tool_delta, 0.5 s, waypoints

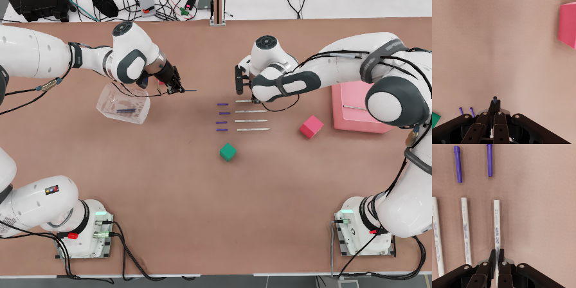R 164 1014 604, 1 100 -1, -2 1 100, 9. L -151 916 592, 37 93 -2, -1 2 100, 4. Camera 1040, -1 93 36, 100 1 0

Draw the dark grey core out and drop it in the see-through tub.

R506492505500505500520 L668487417497520498496
